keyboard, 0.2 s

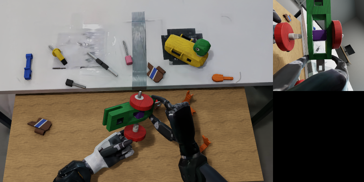R 44 797 316, -80 19 57, 20 -81 54, 51, tips 0 95 172, 1 163 187, -13 98 116, -31 103 119, -51 105 116. L -8 837 242, 61 -74 28, 35 57 74, 63, tips 35 80 177, 36 156 185, 37 94 119, 53 96 115, 70 102 111. Camera 905, 0 91 42, 100 0 0

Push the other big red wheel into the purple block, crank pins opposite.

R> x50 L> d1 r3 w2 x45
